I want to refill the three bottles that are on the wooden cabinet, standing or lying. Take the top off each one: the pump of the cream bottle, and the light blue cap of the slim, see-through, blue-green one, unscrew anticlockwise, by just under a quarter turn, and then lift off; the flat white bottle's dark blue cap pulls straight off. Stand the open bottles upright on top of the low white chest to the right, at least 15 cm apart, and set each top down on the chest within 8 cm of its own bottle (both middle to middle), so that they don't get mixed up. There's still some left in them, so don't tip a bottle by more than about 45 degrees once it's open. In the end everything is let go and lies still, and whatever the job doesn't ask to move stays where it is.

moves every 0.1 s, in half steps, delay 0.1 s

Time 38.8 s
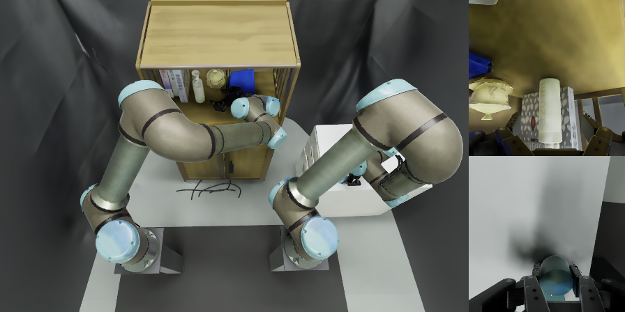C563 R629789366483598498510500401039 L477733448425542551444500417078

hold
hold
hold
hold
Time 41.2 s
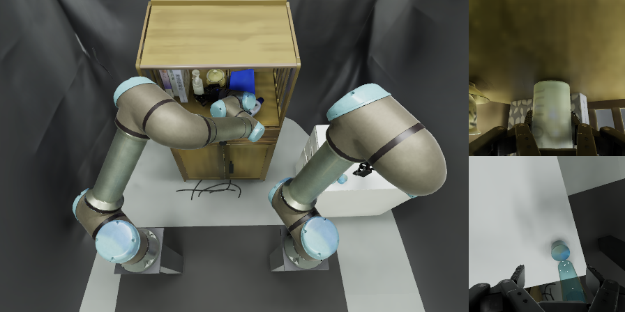C563 R635757372487599505457499410078 L455745462425542551444500417046

R522418581502616498500 L505484497500502500460
R514422589502618500500 L511468493500504500490
R503438604504614501500 L535460474500518500490
R496448610506610501500 L556466459500528502490
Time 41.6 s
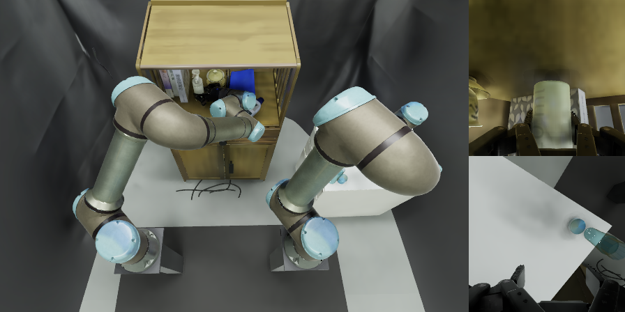C563 R638743387495599513407500462078 L457741461427543553442500419046

R493470596506586501500 L590474433500546502490
R496482575505568503500 L607476421502552502490
R499494539502534502500 L619484408502560502490
R500498518502514500500 L620488406502560502490
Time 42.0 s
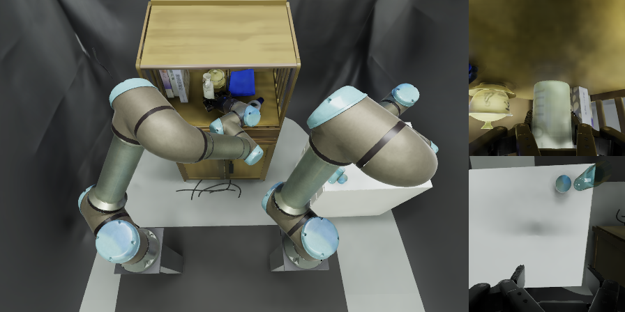C563 R636739402501599517400499508078 L474738448446542573420500440046

L622496405500562502490
L624498405500562500490
L625502407500562500490
L625508407500562500490
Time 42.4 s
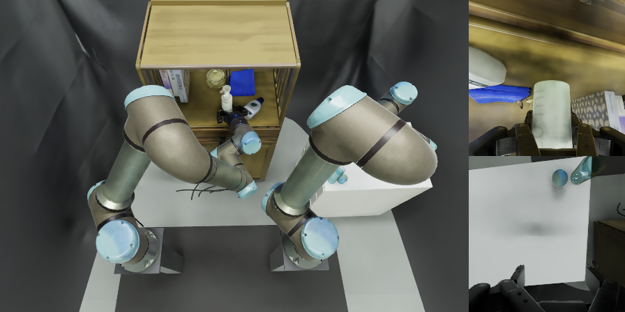C563 R636739402501598517400500507078 L497737431478541588403500475046

L627514410500562502490
L630518414500562500490
L635530425500562502490
L637538433500562500490
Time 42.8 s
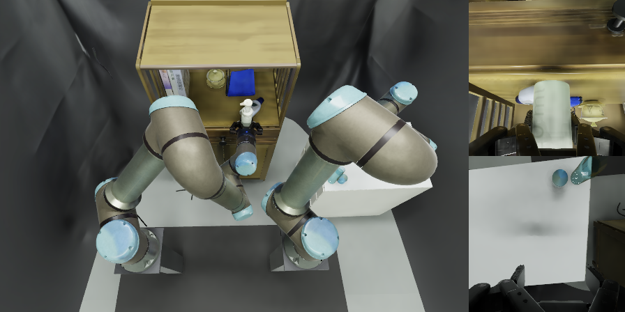C563 R636739402501598517400500507078 L520740415513541590401500514046

L640550446500560502490
L639554453500558500490
L642560464500558500490
L641560471502558500490
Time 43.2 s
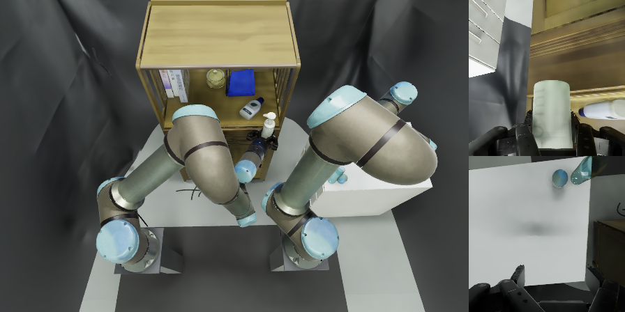C563 R636739402501598517400500507078 L545749406545541579413500549046

L641560487502556500490
L642560493500554500490
L642558503500550500490
L643558505500548500490
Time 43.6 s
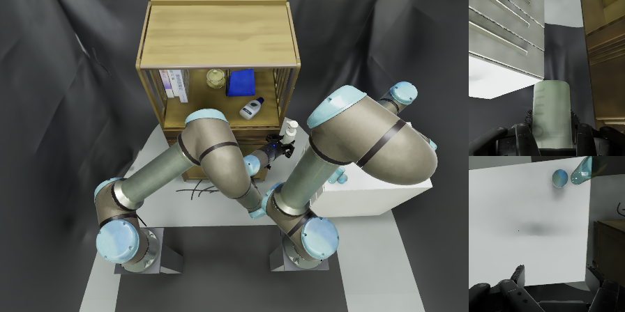C563 R636739402501598517400500507078 L571760405569541559435500576046

L643554509502544500490
L643552509500542498490
L645550507500540498490
L643548507500538498490
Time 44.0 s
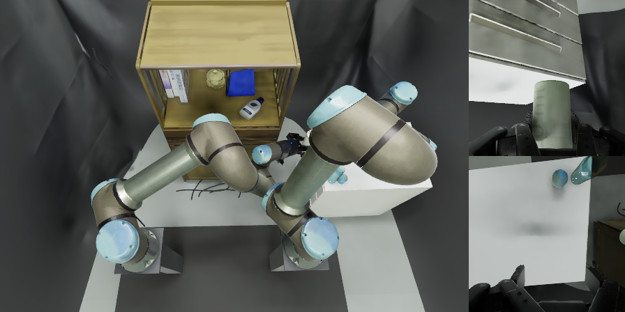C563 R636739402501598517400500507078 L597769406583540538458501591046

L645542498500534500490
L646540494500532500490
L642532485500528502490
L639524479502528502490
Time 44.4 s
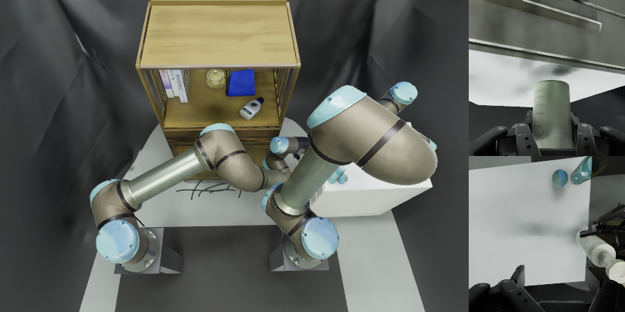C563 R636739402501598517400500507078 L624776406589540521477501597046

L612516477502520502490
L588510480502516500490
L544508488500508500490
L519504494
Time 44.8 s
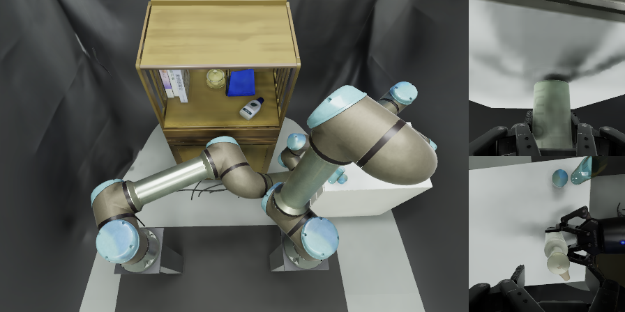C563 R636739402501598517400500507078 L641777403591540511488500599046

L500504498
hold
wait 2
R500508500492494500500 L500500500498500498490
R502518500484486500500 L500500502494500499490
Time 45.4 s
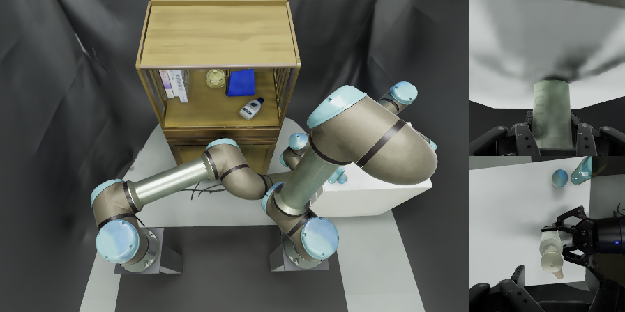C563 R637739402501599517400500507078 L641778403591540511488500599046

R502536500469474499500
R502546498463466498500
R500548498460466497500
R500546498463468498500
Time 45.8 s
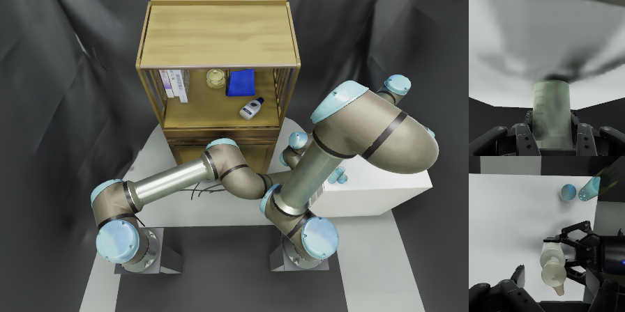C563 R637746401502600496401501488078 L641778403591540510488503599046

R500556500473478498500
R500568502482484500500
R498564500494494499500
R498554500
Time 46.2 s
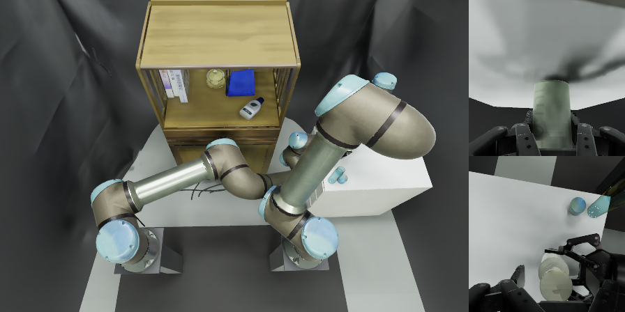C563 R637757401504598483403500477078 L641778403591540510488503599046

R498528500
R498516500
hold
hold
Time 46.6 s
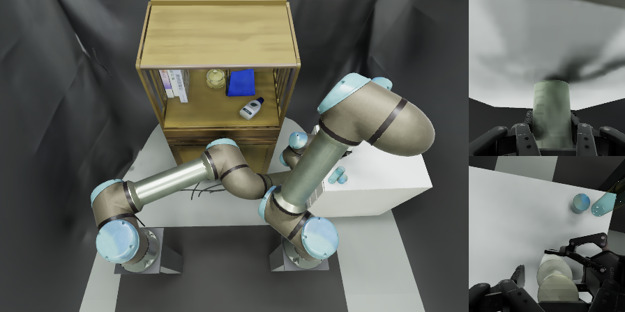C563 R637760401504599483403500477078 L641778403591540510488503599046

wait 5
R500502500500500500460
R500502500500500500460
R500502500500500500460
R500502500500500500460
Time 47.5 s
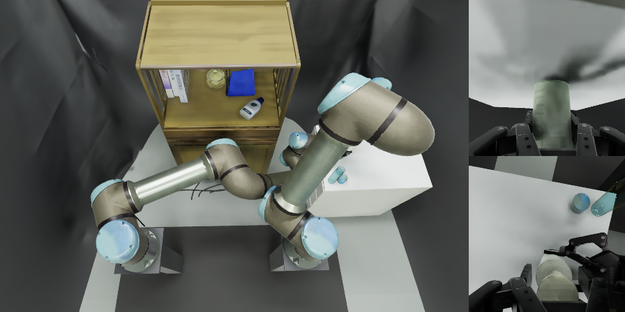C563 R637760402504599483403500477047 L641778403591541510488503599046

R500502498500500500460
R500502498500500500460
R500500500500480500460
R500500500498460500460
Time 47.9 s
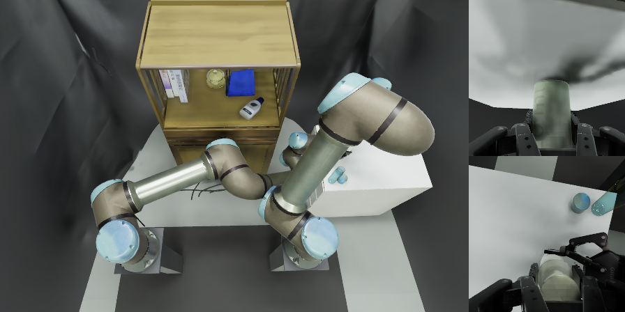C563 R637761402504599484403500475045 L641778403591541510488503599046

R502500500500424500490
R502498500500404500490 L500496500
R500498500500380500490 L500496500
R500498500500374500490 L500496500
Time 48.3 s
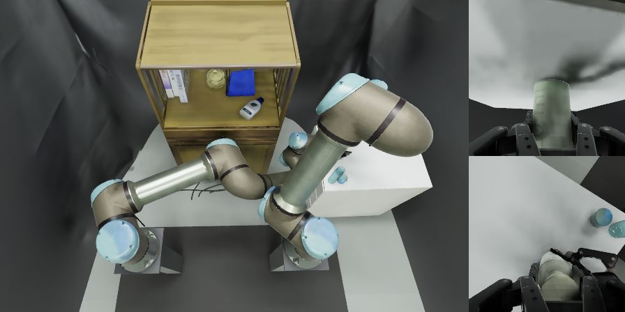C563 R637761402512599488431500428045 L641779403591541510488503599046

R500498500500372500490 L500496500
R500498500500376500490 L500496502
R500496500500392498490 L500496502
R500494500500406500490 L500496502
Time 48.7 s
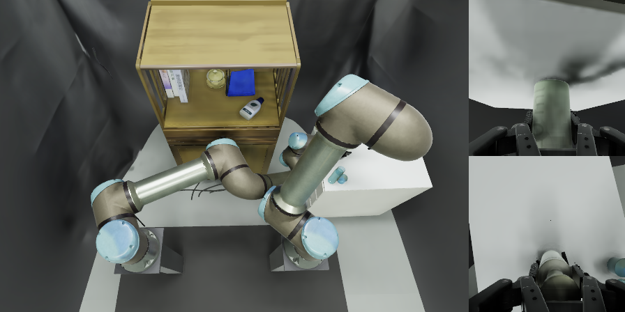C563 R637761402517598500502500400045 L641778403591541510488503599046

R500492498500438500490
R502492498500458500490
R502484498500484500490 L500502502
R502478498500492500490 L500506502
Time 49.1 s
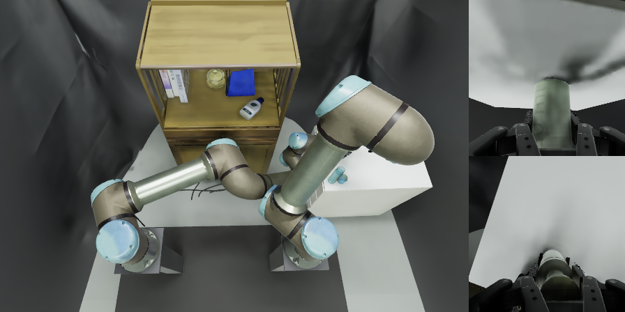C563 R637759402516599506533500406045 L641778402591540510488503599046

R502470498 L501510504
R502468500 L498518502499500504490
R504478499 L498518502497500507490
R504486501 L498514502496500509490
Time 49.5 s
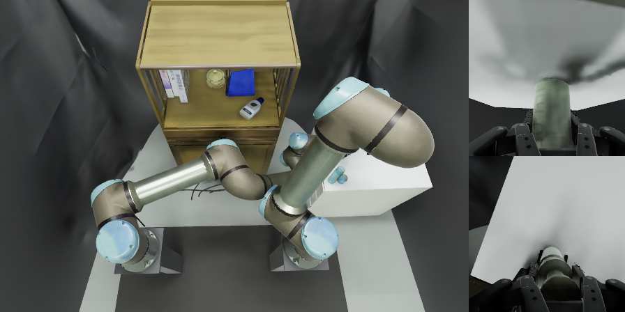C563 R637755402516599506534500406045 L641779403591541509488503599046

R504496501 L500510502497500507490
R504496501 L498510500
R504496501 L498508500
R504496501 L498508500
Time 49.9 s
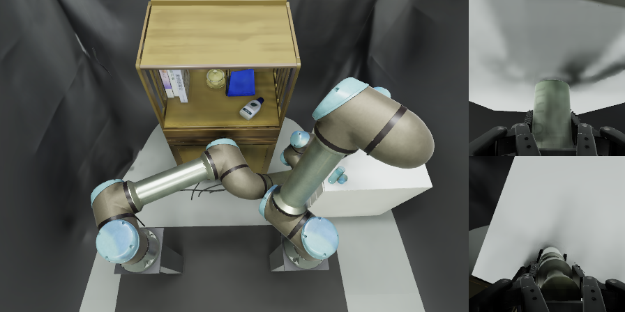C563 R637755402516599506533500406045 L641779403590543509488504599046

R504496501 L498508500
R502496502 L498508500
L498508498
L498508498
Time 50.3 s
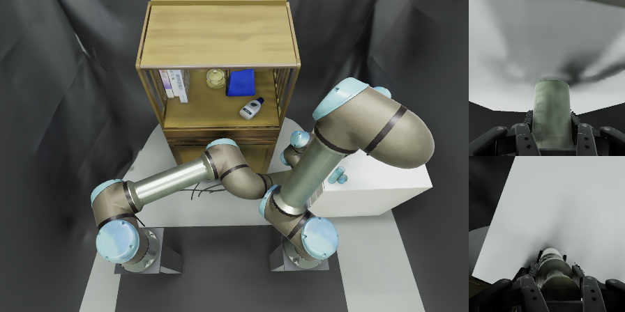C563 R637754402516599506533500406045 L641779403590544509488504599046

L498508500
L498508500
L498508500
L498506498
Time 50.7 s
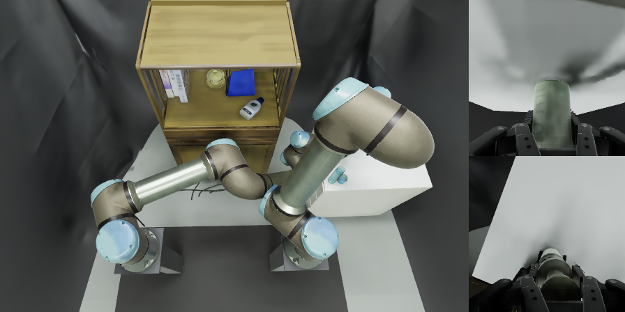C563 R637754402516598506533500406045 L641779403590544509488504599046

L498506498
R504500491500484500490 L498506498498500500540
R507498484500468500490 L498506500498500500540
R511498475500452500490 L498506500498500500540
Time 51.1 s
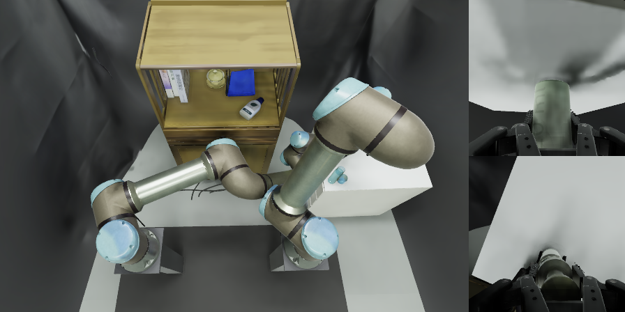C563 R638754401516598507541500409045 L641780403589544509488504599053

R511498475500450500490 L500502500500500500535
R512500473498448500490 L479488497500504500522
R510500473498448500490 L456478495500508500509
R510500473500448500490 L416458492499506504500
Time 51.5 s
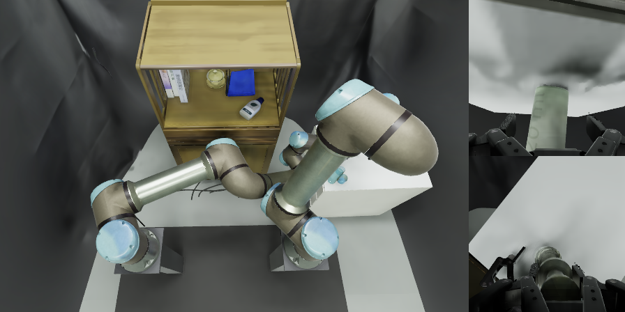C563 R640753397513598511568499427045 L637780402589545507490505599088

R510500471500448502490 L394446493499502506500
R510498473500448502490 L370444486497490513500
R510500473498448500490 L364444485495482515500
R508502474500446500490 L359446482494476518500
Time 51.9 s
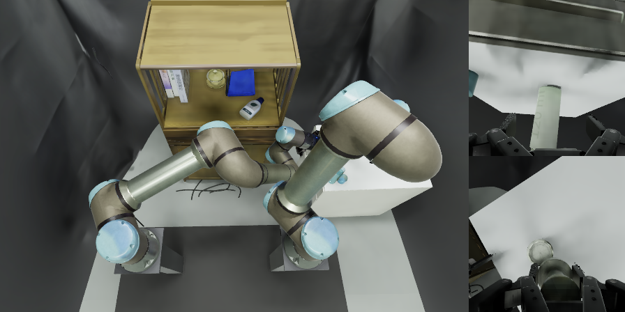C563 R642753392508599515588500453045 L616772400585551509486506599087

R508504474500444500490 L361444482495476515500
R506528480500436502490 L359448482495476515500
R502550489500430502490 L359446484495474515500
R496588499500416502490 L360448488493474516500
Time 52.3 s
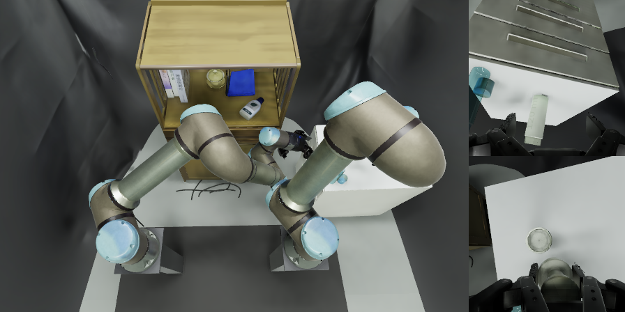C563 R644757388502599517599500490045 L590764397577561520470507595087

R495602503500406500490 L361444494493474516500
R495616503500420500490 L361444509493474516500
R496616501498438500490 L359444521493472516500
R498602498498470502490 L366444544493472516500
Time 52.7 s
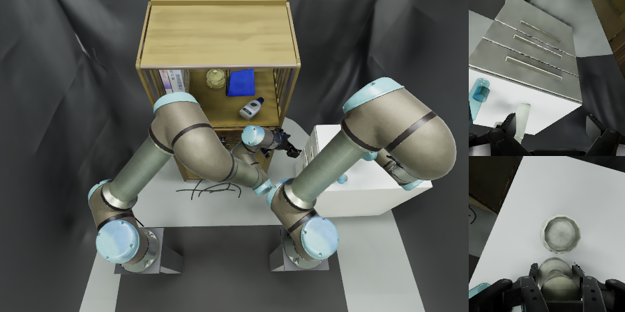C563 R643775389494599516592500538045 L564754398566569529454506589087

R498586500500486500490 L374444559493472516500
R498556498 L383444580495474515500
R496538499 L386444587495474513500
R496516499 L392446594495474513500
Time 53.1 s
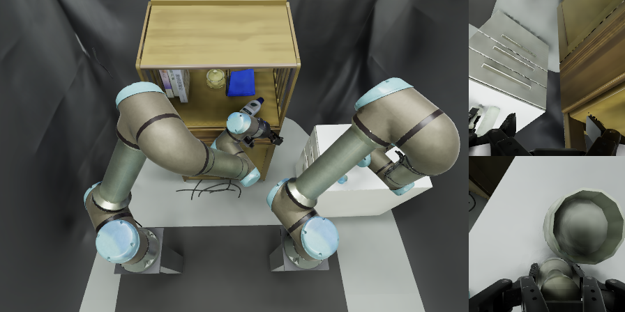C563 R644787389493599516590499544045 L542745410553577537439504579087

R496510499 L392444596494474512500
R498504498 L401446596496474511500
R496504499 L402446594496476511500
R496504499 L424456574498480509500
